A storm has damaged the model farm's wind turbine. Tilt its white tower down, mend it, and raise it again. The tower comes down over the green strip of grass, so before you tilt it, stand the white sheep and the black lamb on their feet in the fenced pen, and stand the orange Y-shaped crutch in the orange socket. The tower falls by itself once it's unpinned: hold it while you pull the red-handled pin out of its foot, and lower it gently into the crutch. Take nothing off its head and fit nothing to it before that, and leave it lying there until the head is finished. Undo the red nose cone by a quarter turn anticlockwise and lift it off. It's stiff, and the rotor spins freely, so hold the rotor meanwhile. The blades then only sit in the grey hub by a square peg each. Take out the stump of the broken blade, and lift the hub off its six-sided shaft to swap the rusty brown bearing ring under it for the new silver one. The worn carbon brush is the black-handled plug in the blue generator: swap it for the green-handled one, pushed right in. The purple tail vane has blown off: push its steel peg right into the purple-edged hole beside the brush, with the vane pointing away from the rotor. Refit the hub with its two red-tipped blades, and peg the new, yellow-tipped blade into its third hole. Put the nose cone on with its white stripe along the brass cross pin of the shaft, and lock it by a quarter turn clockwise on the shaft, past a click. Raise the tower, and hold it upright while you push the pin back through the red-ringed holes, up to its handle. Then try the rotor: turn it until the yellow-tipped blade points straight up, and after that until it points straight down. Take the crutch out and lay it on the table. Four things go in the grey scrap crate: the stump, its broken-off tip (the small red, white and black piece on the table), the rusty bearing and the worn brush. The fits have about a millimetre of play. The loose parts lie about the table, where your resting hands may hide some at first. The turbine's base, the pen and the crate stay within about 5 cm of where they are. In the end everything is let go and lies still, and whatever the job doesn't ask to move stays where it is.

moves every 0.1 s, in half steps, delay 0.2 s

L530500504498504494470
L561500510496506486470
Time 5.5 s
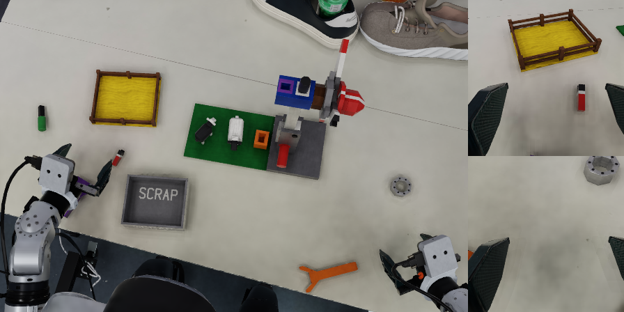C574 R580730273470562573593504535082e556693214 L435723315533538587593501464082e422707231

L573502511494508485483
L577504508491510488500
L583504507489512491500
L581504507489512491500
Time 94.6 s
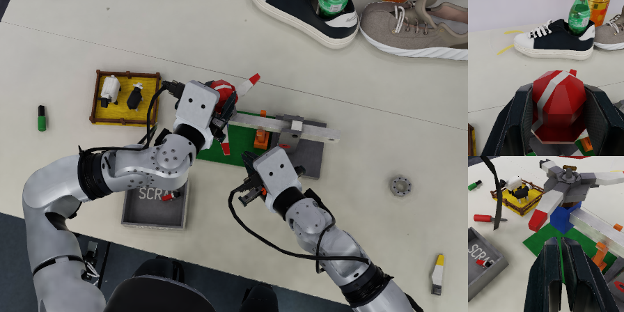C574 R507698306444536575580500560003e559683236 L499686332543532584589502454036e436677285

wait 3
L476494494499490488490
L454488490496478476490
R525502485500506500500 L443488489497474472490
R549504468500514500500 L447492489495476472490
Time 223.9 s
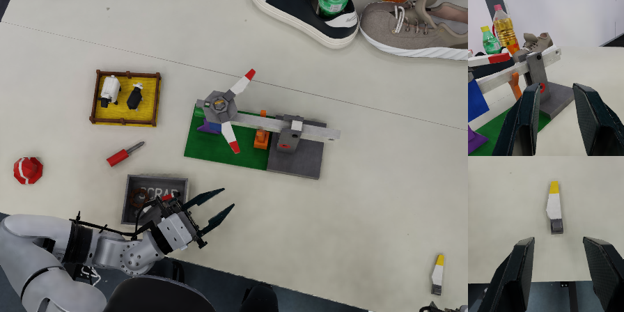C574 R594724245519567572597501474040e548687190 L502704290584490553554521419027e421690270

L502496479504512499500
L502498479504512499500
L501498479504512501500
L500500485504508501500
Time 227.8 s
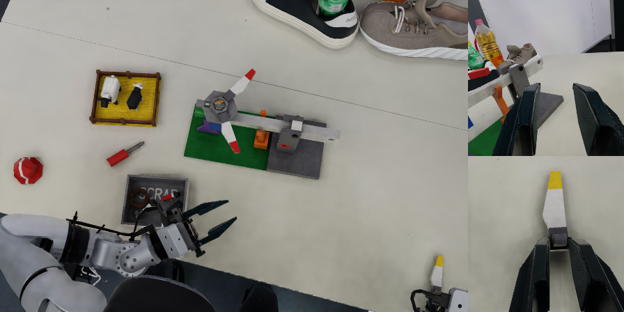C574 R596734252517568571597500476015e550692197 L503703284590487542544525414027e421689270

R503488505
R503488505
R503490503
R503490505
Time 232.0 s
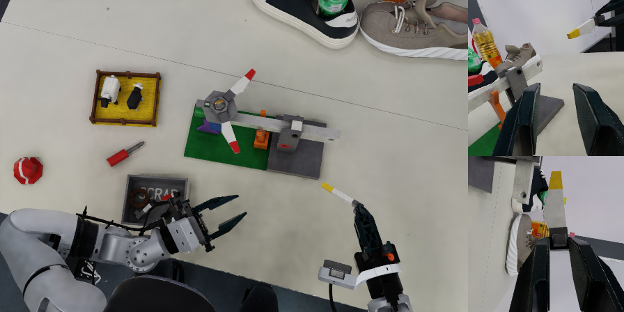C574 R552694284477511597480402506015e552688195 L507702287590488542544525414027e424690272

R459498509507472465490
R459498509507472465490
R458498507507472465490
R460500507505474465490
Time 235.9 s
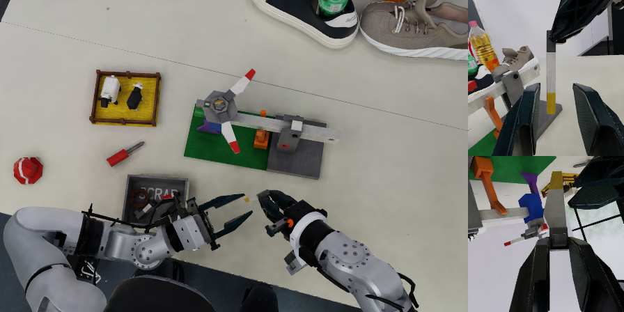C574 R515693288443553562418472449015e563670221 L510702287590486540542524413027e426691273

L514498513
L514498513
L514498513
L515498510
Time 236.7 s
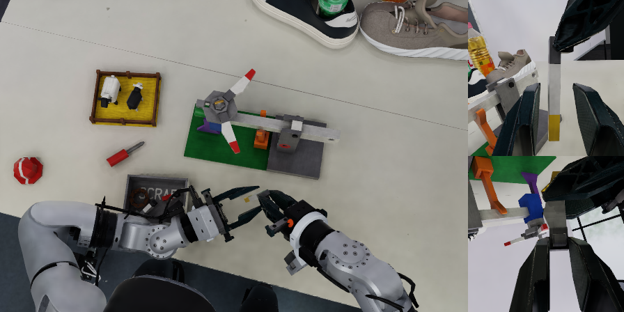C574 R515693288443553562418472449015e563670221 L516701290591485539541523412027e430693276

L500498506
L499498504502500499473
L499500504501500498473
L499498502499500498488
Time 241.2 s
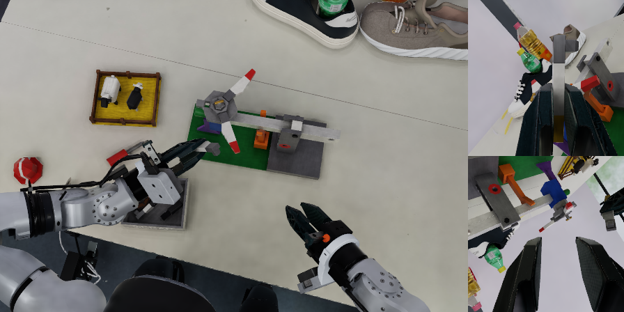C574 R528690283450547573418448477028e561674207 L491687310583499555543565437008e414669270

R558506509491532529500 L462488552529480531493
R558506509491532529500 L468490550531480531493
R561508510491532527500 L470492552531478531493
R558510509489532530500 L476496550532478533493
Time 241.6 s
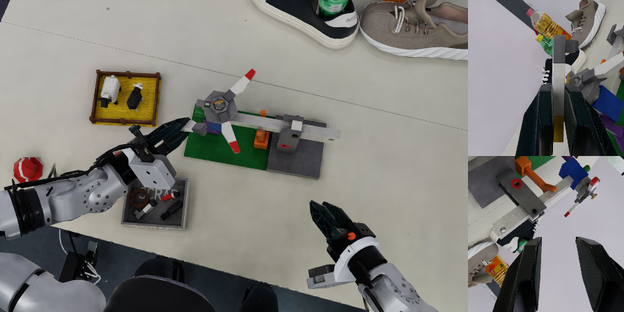C574 R538691285457544579426433496028e560676205 L485685318577504564536580452008e413665268

R558512509489532530500 L480498549532478533493
R556512508489532530500 L486502547534478532493
R553512506489532530500 L490506546533478530493
R549510505487532530500 L494512545534476532493
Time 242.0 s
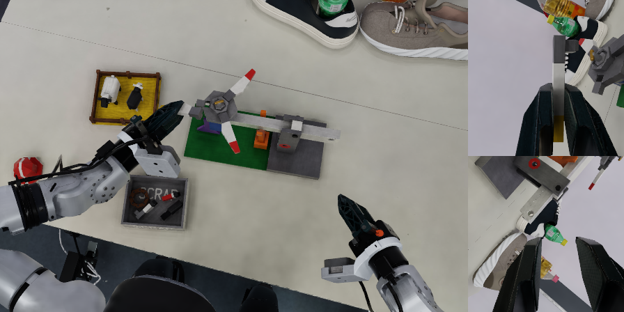C574 R548693287466542584439422514028e559676204 L483685325569505572524592470008e415665270

R545508506489532530500 L497512544534476532493
R533506506491528527500 L496516540530480527493
R521504502492522523500 L494518533524484520493
R515502500493518519500 L496516524519486516493
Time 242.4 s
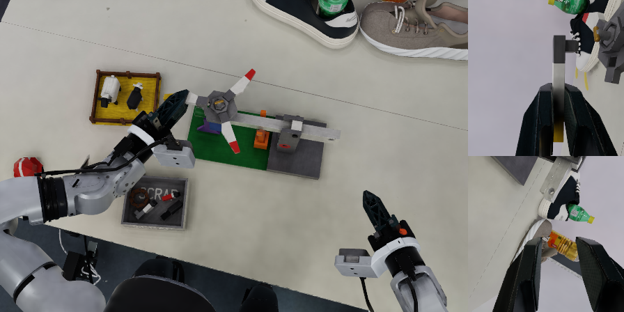C574 R558695288476543587458415530028e559676204 L484688331561504579509599488008e419669275

R511502501495514514500 L495514518514490513493
R504500501497512513500 L493510514510492508493
R500500500497510513500 L492510510507496504493
R498498501497510513500 L493512506507498502493
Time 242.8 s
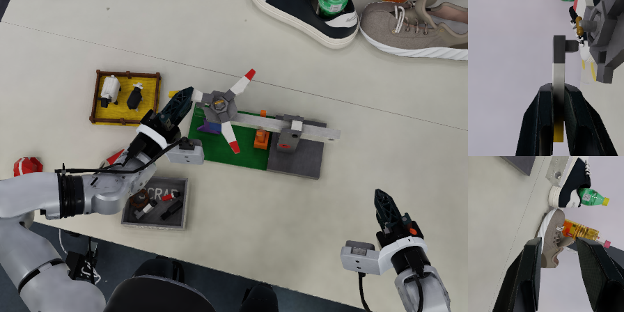C574 R561696288482544588471412538028e559676203 L485691334556502583502600496008e423672279

R498498501497512511500 L493510506505498503493
R498498501497510511500 L497508505
R498496501498506509500 L497502505
R496494501 L495500503
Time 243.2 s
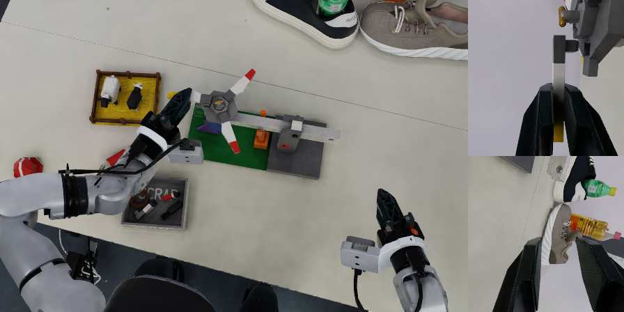C574 R562697288486545588481412543028e559676203 L484694335555502584500600497008e424674279

R494494500 L495496503
R494494500 L495494503
R494494500 L495494503
R494494500 L497494503
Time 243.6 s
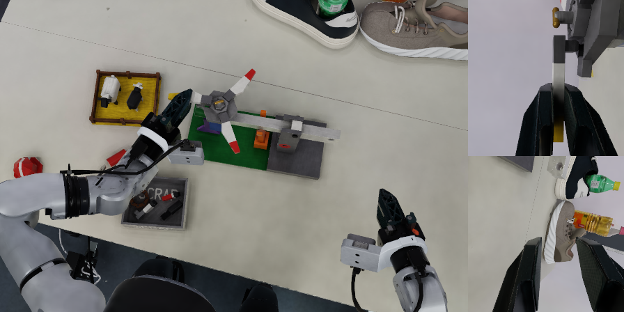C574 R563697288487546588485411544028e559676203 L485695335555502584500600497008e424674279

R496496499 L495494503
R496496501 L495498503
L499498502
hold
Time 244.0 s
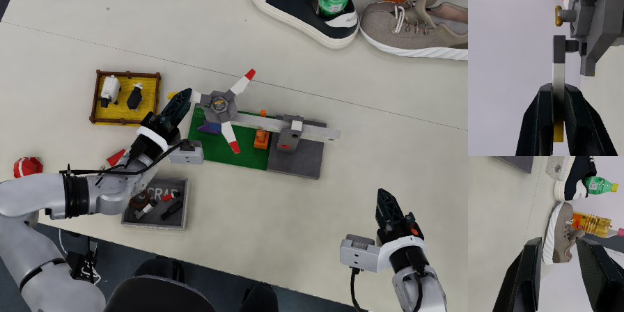C574 R562696288486546588484411543028e559676203 L484695335554501584500600499008e424674279

hold
hold
L502502501504506501493
L503506505509510504493
L503506503507508502493
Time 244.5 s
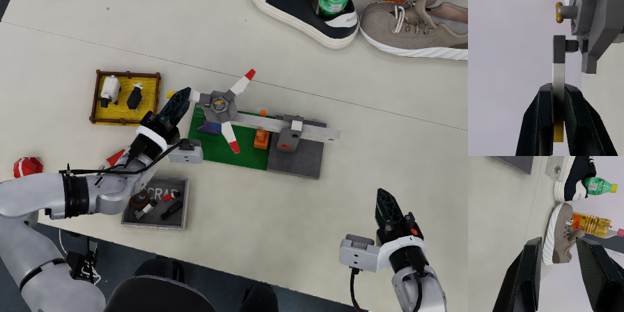C574 R562696288486545588484411543028e559676203 L484695336554501584499600499008e424674279

L501504502
hold
hold
hold
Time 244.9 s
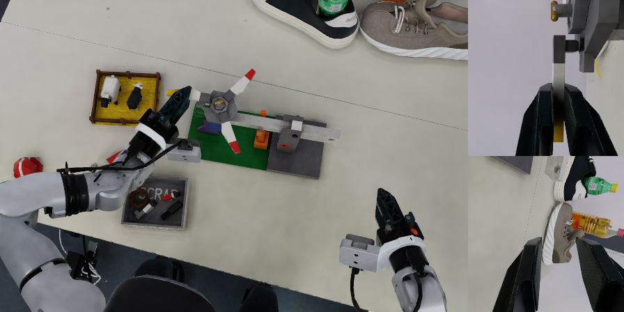C574 R562696288486545588484411543028e559676203 L484695336557499582498600503008e424674279

L501504498
L501504498500502500493
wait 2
L500504500
L500508500
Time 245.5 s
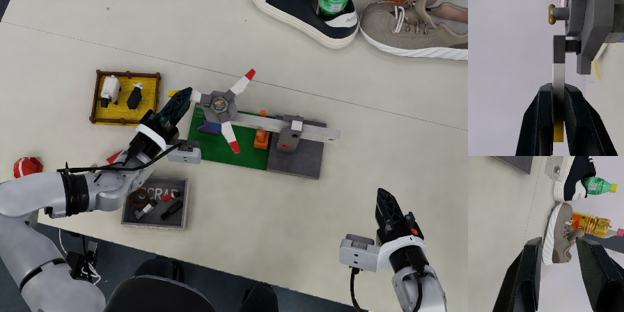C574 R562696288486545588484411543028e559676203 L484695336558499582498600503008e424675279

L500512500
L500514500
L500520500
L498526501
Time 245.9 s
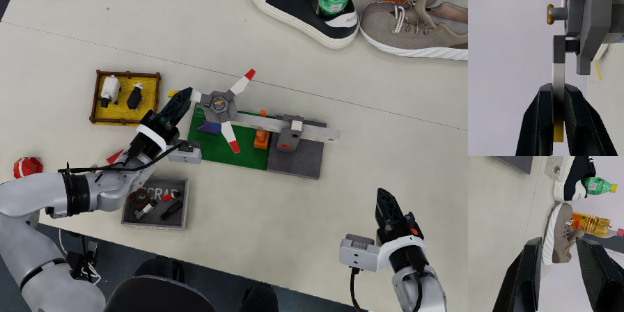C574 R562696288486545588484411543028e559676203 L485696336558497582499600504008e424675279

L498528499493500504493
L496532499489500505493
L495538497487500506493
L500500500500500500493
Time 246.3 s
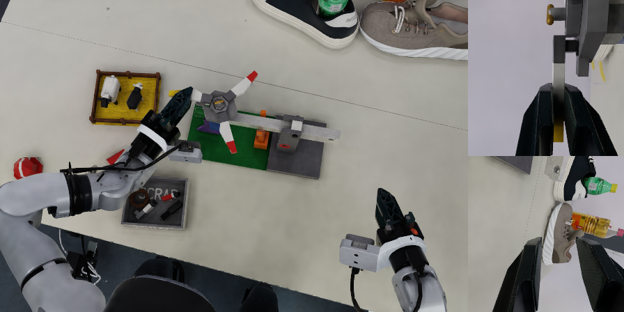C574 R562696288486545588484411543028e559676203 L485696336558494581501600507008e425676279

hold
hold
L502506499
L502506499
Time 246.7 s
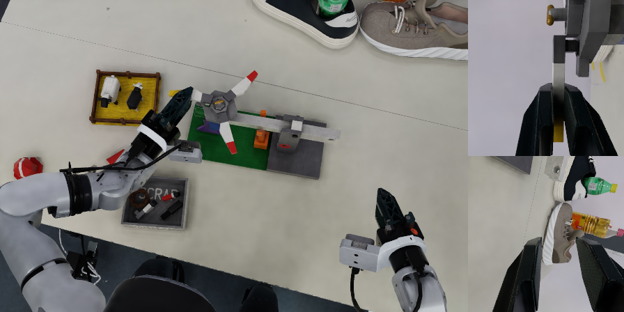C574 R562696288486545588484411543028e559676203 L485696336558494581501600507008e425676279

L500502500490508503493
L499498502483514507493
L499498502486512504493
L500500500494506500493
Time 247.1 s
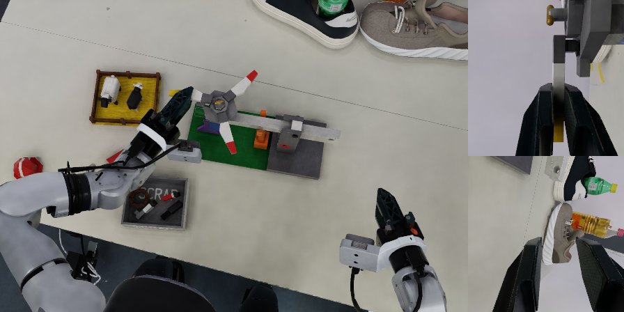C574 R562696288486545588484411543028e559676203 L485696336560497580499600504008e424675279

hold
L497498503
L497498503
L497498503
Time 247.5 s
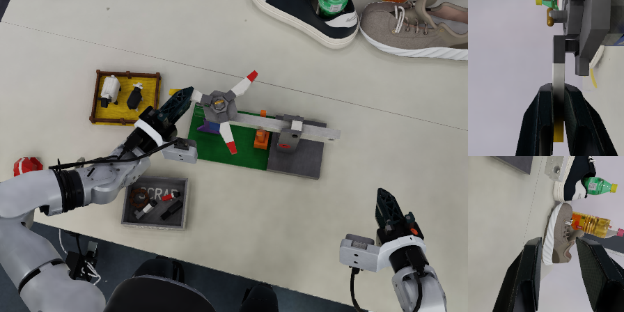C574 R562696288486545588484411543028e559676203 L485696336564501577498600500008e423673278

L497496503
L497496503
L499496502
hold
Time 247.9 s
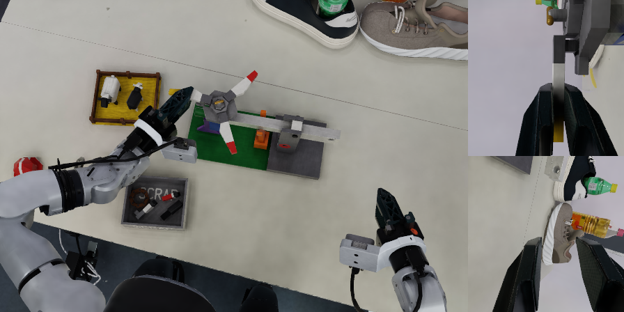C574 R562696288486545588484411543028e559676203 L485696336564501577498600500008e423673278

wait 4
L500502500502498499493
L500504500504498499493
L500508500
L500512500
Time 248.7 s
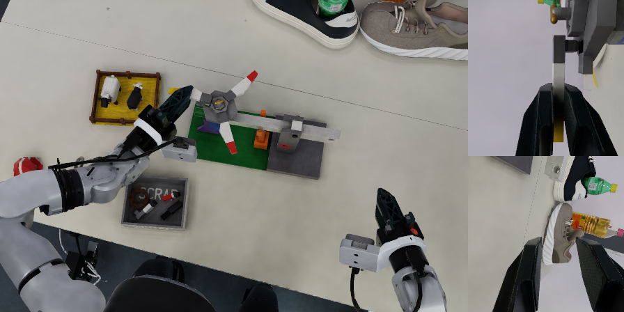C574 R562696288486545588484411543028e559676203 L485695337563500577499600501008e423673278

L500516500
L499520498
L501520498
L499526496495500503493
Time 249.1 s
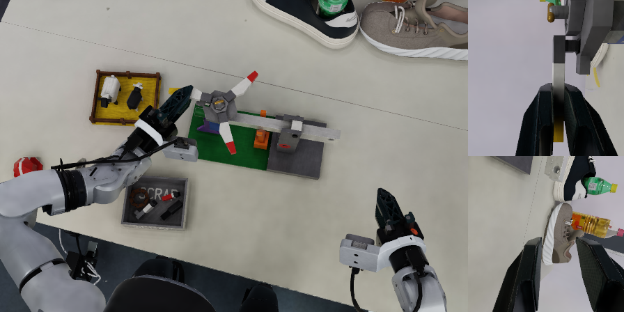C574 R562696288486545588484411543028e559676203 L485696337563497578501600503008e424674279

L497532497491498506493
L497532495489500507493
L497536495488500508493
L497542495486500508493
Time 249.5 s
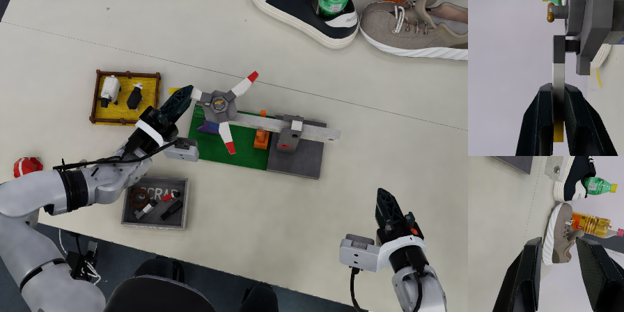C574 R562696288486545588484411543028e559676203 L485696337562496578502600504008e424675279

L495544495486498508493
L494548493483500507493
L500500500500500500493
hold
hold
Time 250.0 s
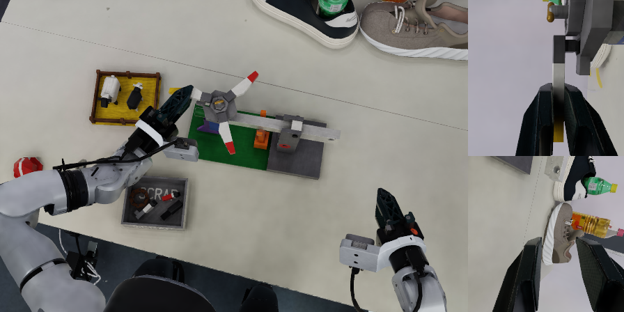C574 R562696288486545588484411543028e559676203 L485696337563495578502600504008e424675279

L498506501
L498508501
L498508501
L499502498495504503493
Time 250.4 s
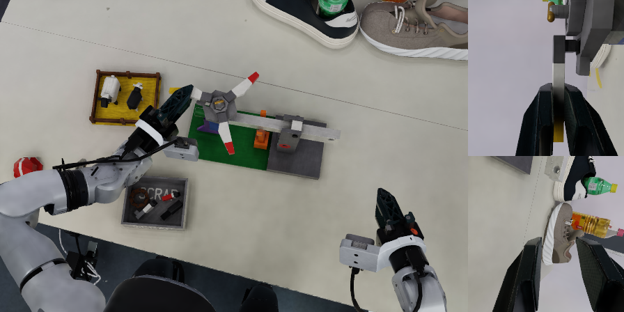C574 R562696288486545588484411543028e559676203 L485696337563496578502600504008e424675279

L499498496493508506493
L498498494495508505493
L503498495
L507498494
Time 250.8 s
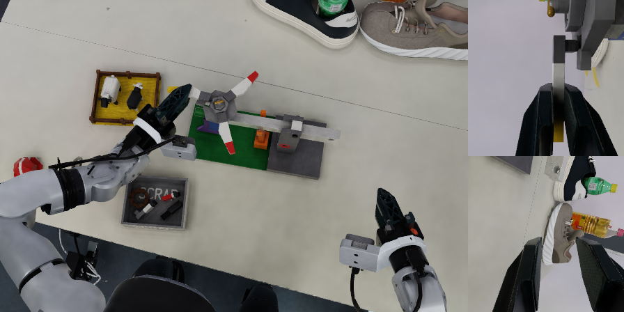C574 R562696288486545588484411543028e559676203 L484696338563499577500600501008e423674278

L505498497
L505498495
L505498497
L503498497
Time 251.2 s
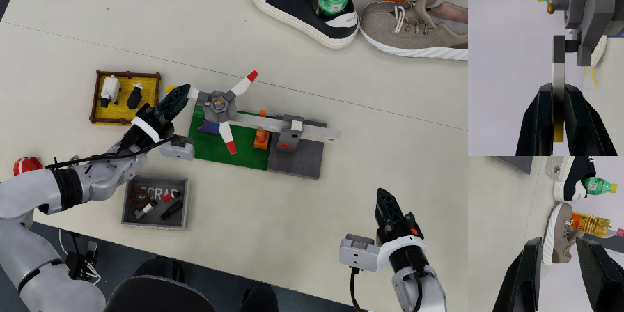C574 R562696288486545588484411543028e559676203 L484696337564500577499600501008e423673278

hold
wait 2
L503496497500494500493
L505494495502490499493
L501494498502490499493
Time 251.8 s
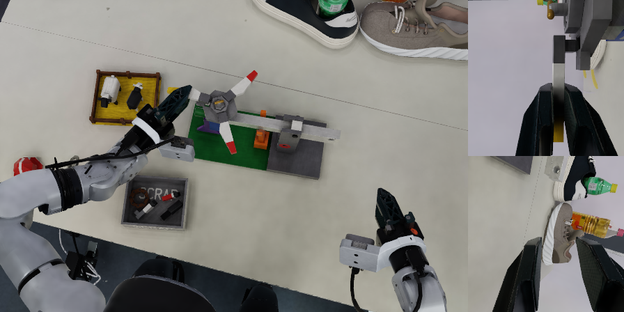C574 R562696288486545588484411543028e559676203 L485696337565500576499600501008e423673278

L498494501501494498493
L498494501
L501494502
L499494502
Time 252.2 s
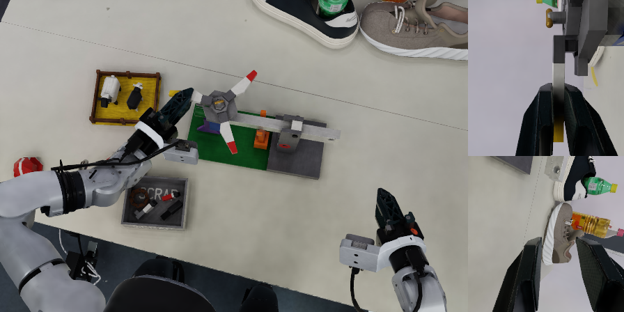C574 R562696288486545588484411543028e559676203 L485696336563500578498600501008e423674279

L499494502
L499496502
hold
hold
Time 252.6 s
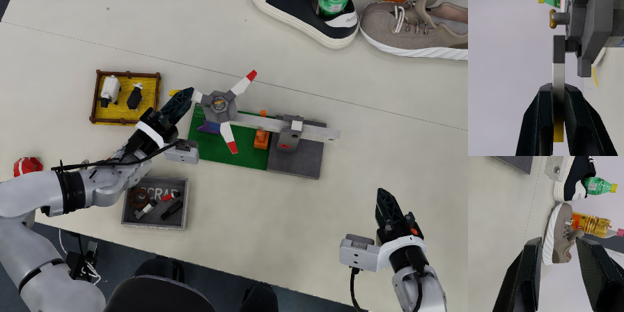C574 R562696288486545588484411543028e559676203 L485695336562499578499600501008e423674279

hold
L499500502500498500493
L497502503500494500493
L497502503
hold
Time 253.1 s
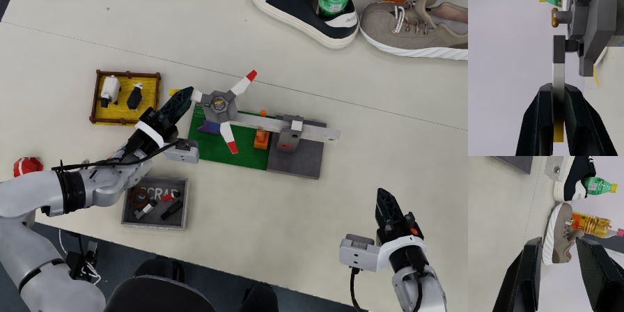C574 R562696288486545588484411543028e559676203 L485695336561499579499600502008e423674279

L500502500
L501508498
L501512498
L500512500
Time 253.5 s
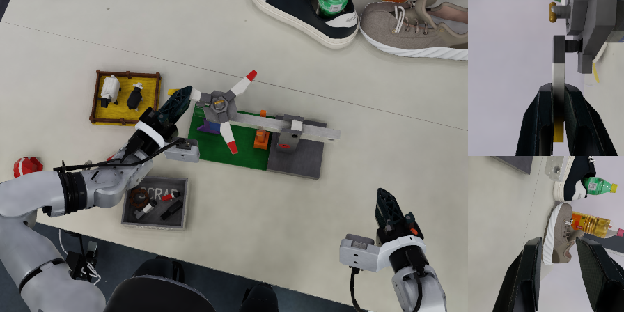C574 R562696288486545588484411543028e559676203 L485696336560499580499600502008e424674279

L498518501
L498524501495500503493
L498528499495500505493
L496532499491500506493
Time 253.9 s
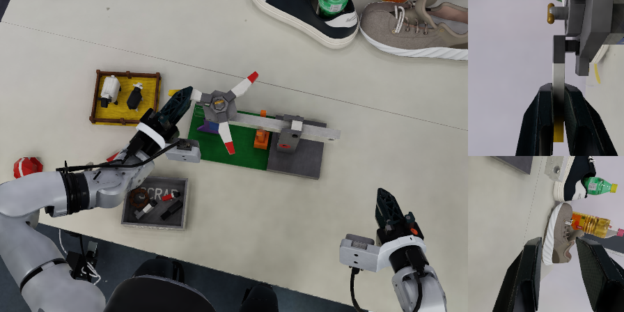C574 R562696288486545588484411543028e559676203 L485696337560497580501600503008e424675279

L495536497489500507493
L495540495486500508493
L493544496484500509493
L493550496482500509493
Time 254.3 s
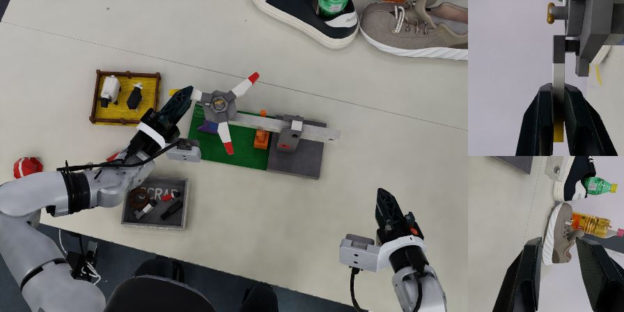C574 R562696288486545588484411543028e559676203 L485696337560495580503600504008e425676279

L490552494481500507493
L488556493479498508493
L500500500500500500493
L500500500500500500493
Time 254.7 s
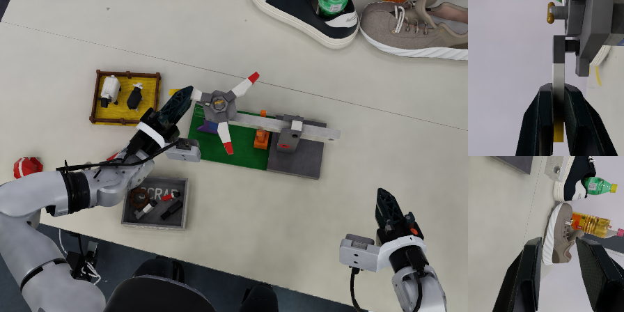C574 R562696288486545588484411543028e559676203 L485696337560495580504600503008e424676279

L500504500
L500508500
L498508501
L498508501
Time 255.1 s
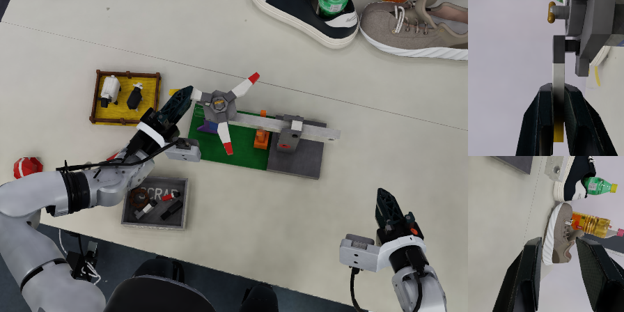C574 R562696288486545588484411543028e559676203 L485696337560495580505600503008e424676279

L498508501
L498504501497504505493
L498500501497508505493
L500498500496516509493
L502498499499520511493
L504498499500516508493
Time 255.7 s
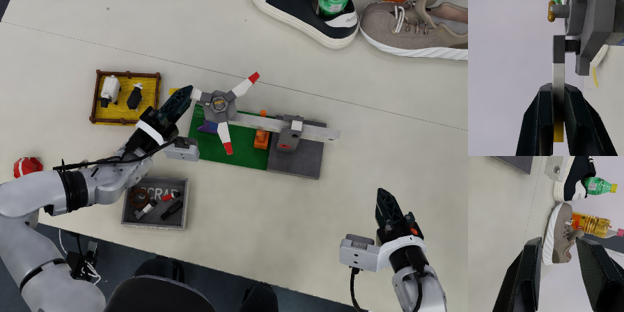C574 R562696288486545588484411543028e559676203 L485696337562497578503600501008e424675279

L504500499501508504493
hold
hold
hold
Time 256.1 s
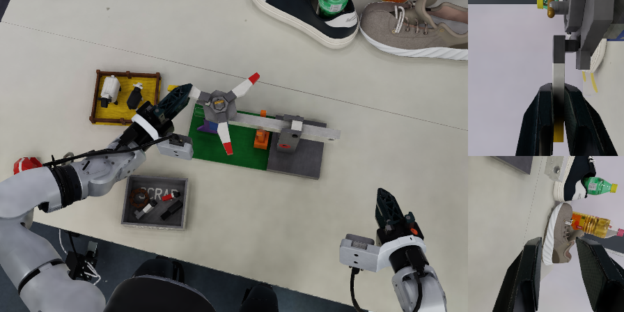C574 R562696288486545588484411543028e559676203 L485696338567500574500600500008e423673278

hold
L503498495
L506494492502500501493
L504496493
L501492498
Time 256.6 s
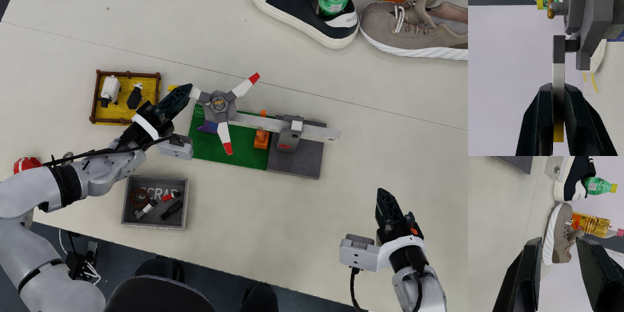C574 R562696288486545588484411543028e559676203 L485696337568501573499600500008e423673278

L502490499
L502492499
L502492499
L500492500
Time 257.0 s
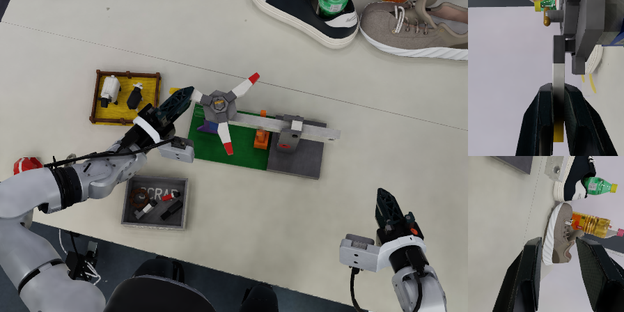C574 R562696288486545588484411543028e559676203 L485696337568501574498600500008e423673278

L500492500
L500494500
L501494502
L501496502
hold
